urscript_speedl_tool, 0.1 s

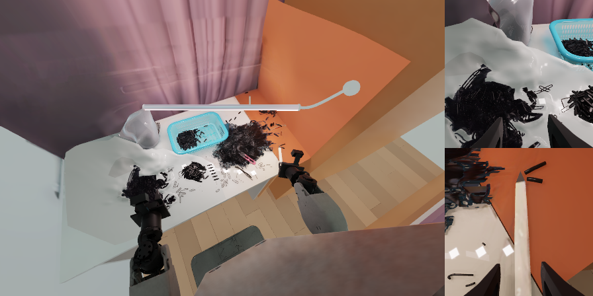R 312 714 336, -2 67 74, 98 14 -10, 35. L -252 582 151, -32 37 87, 94 0 34, 38. Base. Head -26 58. Camera 742, 1 85 52, 100 -1 0

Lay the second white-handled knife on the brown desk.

speedl(in_tool([0.022, -0.010, 0.026, 0.01, 0.02, 0.01]), a=5) # right
rq_move(155) # right
speedl(in_tool([0.000, 0.000, 0.000, 0.00, 0.00, 0.00]), a=5) # left
rq_move(142) # left
set_base([0.000, 0.000, 0.00])
set_head([0.00, 0.00])
